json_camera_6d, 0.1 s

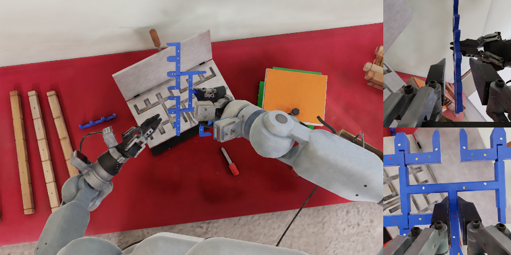R 12 -94 1154, -53 -38 76, 1 -90 -44, 10. L -90 -22 1167, 73 -67 -14, 23 43 -87, 27. Camera 1431, 0 -20 -98
{"right": {"position": [0.012, -0.094, 1.154], "rotation": [-0.846, 0.229, -0.482, 0.008, -0.898, -0.440], "gripper": 0.010}, "left": {"position": [-0.090, -0.022, 1.167], "rotation": [-0.647, -0.604, -0.466, 0.225, 0.432, -0.873], "gripper": 0.027}}

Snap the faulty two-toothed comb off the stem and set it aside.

{"right": {"position": [0.012, -0.094, 1.154], "rotation": [-0.846, 0.227, -0.483, 0.010, -0.899, -0.439], "gripper": 0.000}, "left": {"position": [-0.066, -0.036, 1.163], "rotation": [-0.651, -0.604, -0.459, 0.218, 0.431, -0.876], "gripper": 0.028}}
